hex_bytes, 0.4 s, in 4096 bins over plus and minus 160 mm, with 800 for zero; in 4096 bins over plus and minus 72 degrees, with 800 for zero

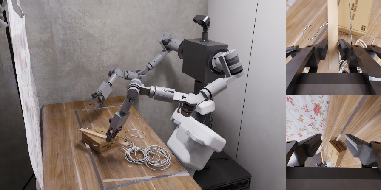R -356 740 1784, -47 55 -69, 31 84 45, 58. L -183 758 1363, -39 89 25, 55 1 84, 27. Camera 891, 0 34 94, 100 0 0

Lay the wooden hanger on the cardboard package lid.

800800800800800800302B67BA89DD76B80891BD01
